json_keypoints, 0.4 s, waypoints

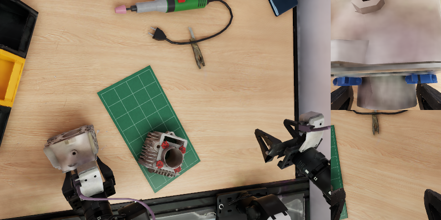R 256 -256 216, 61 16 -78, 24 -97 -1, 89. L 171 194 54, 71 22 -67, 29 -96 -1, 67. Camera 306 207 714, 0 -33 -94, -2 -94 33
{"right": {"points": [183.1, -274.9, 309.4, 242.9, -202.7, 216.6, 269.2, -308.9, 215.4]}, "left": {"points": [85.6, 167.4, 134.4, 183.7, 152.1, 54.1, 158.3, 235.6, 54.6]}}

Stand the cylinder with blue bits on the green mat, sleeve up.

{"right": {"points": [183.2, -274.9, 309.5, 242.9, -202.3, 216.7, 269.4, -309.2, 215.5]}, "left": {"points": [86.2, 167.0, 134.3, 181.8, 159.7, 54.2, 161.5, 226.4, 54.2]}}
